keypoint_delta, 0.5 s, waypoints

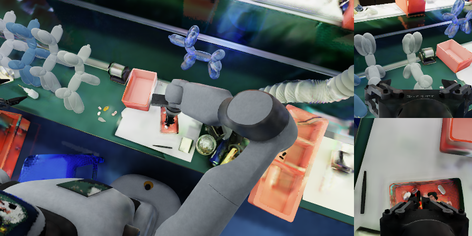R -45 943 316, -17 98 1, 9 1 100, 9. L -576 691 359, 52 60 61, 76 2 -65, 102. Camera 966, 0 94 33, 100 0 0

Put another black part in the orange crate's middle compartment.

R499506500501499512499499493 L500500500503500497497500503
